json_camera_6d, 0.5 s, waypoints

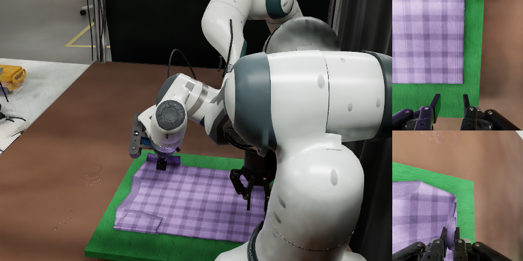R -98 74 1485, -11 31 94, 13 -94 33, 12. L 147 178 1205, 0 88 48, 99 7 -14, 36. Camera 923, 0 -88 -48
{"right": {"position": [-0.098, 0.074, 1.485], "rotation": [-0.985, -0.158, -0.061, 0.130, -0.936, 0.327], "gripper": 0.012}, "left": {"position": [0.147, 0.178, 1.205], "rotation": [0.156, -0.472, 0.868, 0.988, 0.071, -0.138], "gripper": 0.036}}

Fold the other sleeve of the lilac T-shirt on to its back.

{"right": {"position": [-0.101, 0.093, 1.480], "rotation": [-0.991, -0.108, -0.072, 0.088, -0.966, 0.244], "gripper": 0.000}, "left": {"position": [0.147, 0.178, 1.205], "rotation": [0.155, -0.472, 0.868, 0.988, 0.073, -0.137], "gripper": 0.036}}
